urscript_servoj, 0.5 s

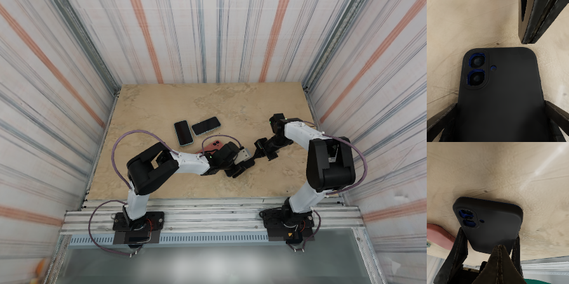R joints 5 97 58 -54 -32 65, 255 -191 54, -11 52 -85, -88 -45 -16, 0. L joints -59 116 62 8 3 4, 247 -128 17, 31 -62 -72, -90 -44 0, 75. Camera -114 -2 849, 50 0 -87, -1 -100 0
servoj([0.0951, 1.6911, 1.0050, -0.9502, -0.5573, 1.1303]) # right
rq_move(255) # right
servoj([-1.0371, 2.0228, 1.0864, 0.1379, 0.0592, 0.0613]) # left
rq_move(49) # left

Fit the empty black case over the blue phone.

servoj([0.1586, 1.6374, 0.9563, -0.8331, -0.5852, 1.2268]) # right
servoj([-1.0274, 1.9995, 1.0421, 0.1028, 0.0704, 0.0549]) # left
rq_move(105) # left
